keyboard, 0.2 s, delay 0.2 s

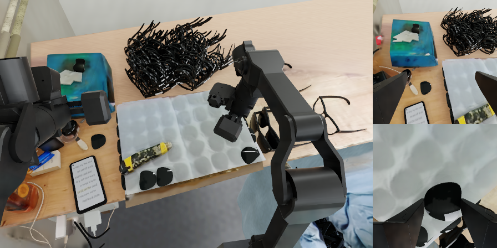R 128 563 367, -10 99 9, 48 -3 88, 44. L -249 395 305, -8 63 78, 99 -2 11, 86. Camera 676, -1 84 54, 100 1 0

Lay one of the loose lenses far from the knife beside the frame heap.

R> d8 r1 w36 i2 e15 j5 x1
